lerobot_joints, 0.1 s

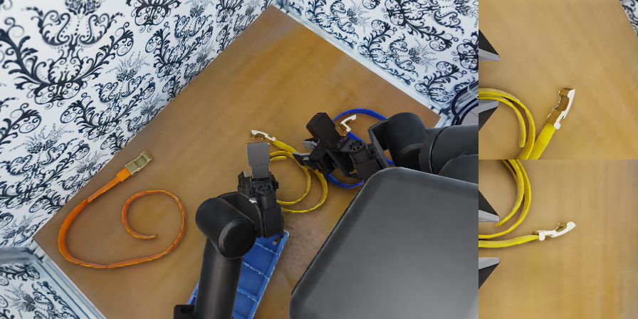R joints 58 -46 -4 -147 -57 31 -42, 206 -256 88, 59 0 -81, 1 -100 1, 38. L joints -15 12 -54 -118 73 72 65, 262 -111 97, 40 -37 -84, -68 -74 0, 43. Camera 176 51 840, 19 -22 -96, -76 -65 0
{"right_j1.pos": 58.2, "right_j2.pos": -45.7, "right_j3.pos": -3.7, "right_j4.pos": -146.8, "right_j5.pos": -56.9, "right_j6.pos": 31.1, "right_j7.pos": -42.3, "right_grip.pos": 36, "left_j1.pos": -15.0, "left_j2.pos": 11.8, "left_j3.pos": -54.0, "left_j4.pos": -118.0, "left_j5.pos": 72.5, "left_j6.pos": 72.1, "left_j7.pos": 64.6, "left_grip.pos": 40}

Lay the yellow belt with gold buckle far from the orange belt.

{"right_j1.pos": 58.2, "right_j2.pos": -45.6, "right_j3.pos": -3.7, "right_j4.pos": -146.9, "right_j5.pos": -57.2, "right_j6.pos": 31.2, "right_j7.pos": -42.5, "right_grip.pos": 37, "left_j1.pos": -15.2, "left_j2.pos": 10.8, "left_j3.pos": -56.6, "left_j4.pos": -116.7, "left_j5.pos": 71.6, "left_j6.pos": 72.9, "left_j7.pos": 64.2, "left_grip.pos": 40}
